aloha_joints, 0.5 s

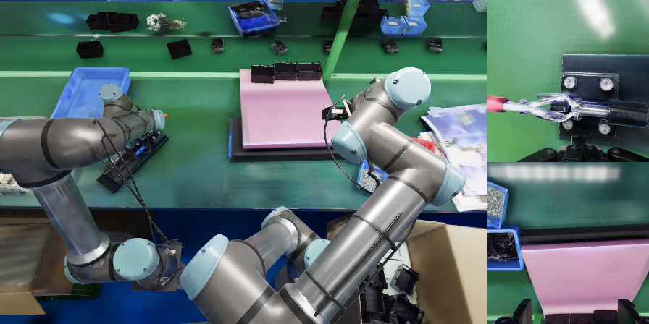R joints 45 -127 111 -95 -69 -41, 375 -333 424, 48 3 -88, -1 100 3, 87. L joints 94 -63 107 -145 -96 -56, 615 423 42, 20 -9 -98, -83 51 -22, 0. Camera -122 -46 1039, 49 1 -87, 1 -100 0
[1.634, -1.098, 1.873, -2.539, -1.676, -0.973, 0.01, 0.787, -2.213, 1.943, -1.650, -1.206, -0.714, 0.99]

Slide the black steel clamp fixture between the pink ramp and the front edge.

[1.651, -1.084, 1.852, -2.530, -1.683, -0.957, 0.00, 0.787, -2.213, 1.943, -1.650, -1.206, -0.714, 0.99]
